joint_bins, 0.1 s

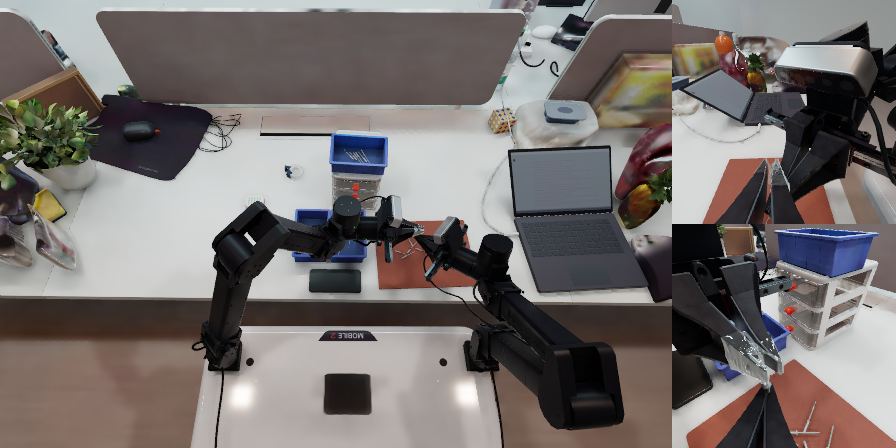R joints 5 55 10 26 -44 -14, 257 -163 134, 61 75 -25, 77 -64 -1, 2. L joints -48 116 57 56 42 3, 261 -154 170, 0 -100 -2, -100 0 2, 1. Camera -155 44 937, 49 0 -87, 0 -100 0

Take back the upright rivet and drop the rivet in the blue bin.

127 128 129 127 127 127 0 129 127 126 129 129 128 64
